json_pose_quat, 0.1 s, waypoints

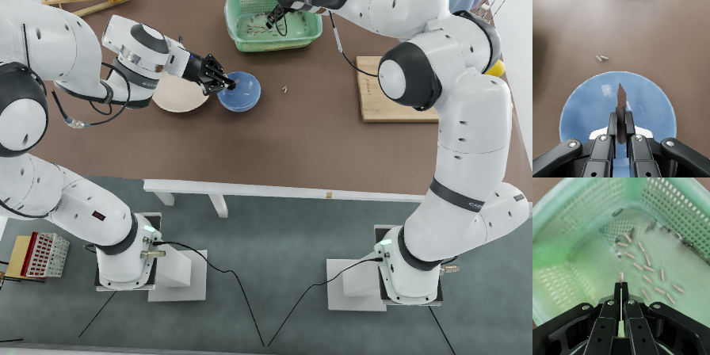R 670 21 71, 12 45 -88, 85 -51 -14, 4. L 416 127 88, 7 -76 -65, -100 -9 0, 11. Camera -199 -11 923, 37 2 -93, 5 -100 0
{"right": {"position": [0.670, 0.021, 0.071], "rotation": [0.175, -0.852, -0.464, -0.168], "gripper": 0.004}, "left": {"position": [0.416, 0.127, 0.088], "rotation": [0.284, 0.672, -0.610, 0.310], "gripper": 0.011}}

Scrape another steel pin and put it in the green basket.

{"right": {"position": [0.684, 0.028, 0.039], "rotation": [0.140, -0.879, -0.423, -0.170], "gripper": 0.000}, "left": {"position": [0.416, 0.127, 0.089], "rotation": [0.284, 0.674, -0.608, 0.307], "gripper": 0.000}}
